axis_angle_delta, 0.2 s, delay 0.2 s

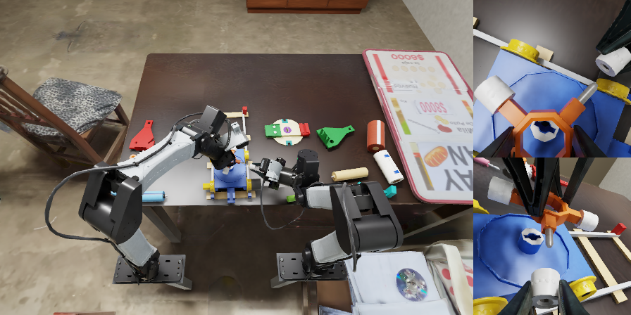R 299 -83 105, 43 86 -28, 85 -29 43, 18. L 326 3 127, 22 -45 -87, -89 -45 1, 39. Camera -98 -2 843, 51 -2 -86, -2 -100 2

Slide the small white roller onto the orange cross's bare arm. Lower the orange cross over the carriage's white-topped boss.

right position: -0.1 0.4 1.3; rotation: 0.15 -0.88 0.45 5.6; gripper: 0.0
left position: -0.1 0.2 -0.1; rotation: 0.66 0.65 0.38 0.6; gripper: 0.0
